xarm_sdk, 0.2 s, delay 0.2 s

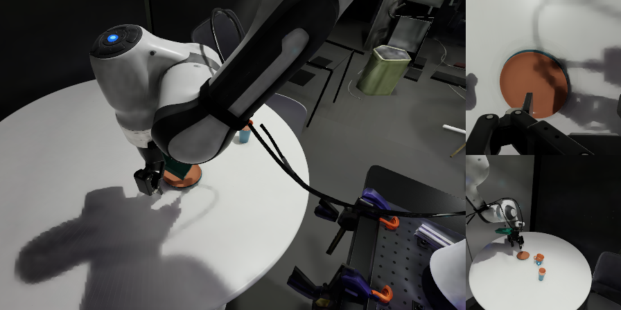R 626 80 61, 1 -22 -98, -4 97 -22, 88. Camera 344 403 537, 28 -67 -69, -88 -46 9
arm.set_servo_cartesian([626.2, 80.5, 60.8, -167.2, -0.2, -177.7])
arm.set_gripper_position(849)

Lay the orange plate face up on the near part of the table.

arm.set_servo_cartesian([632.7, 76.2, 62.7, -165.2, -0.4, -177.7])
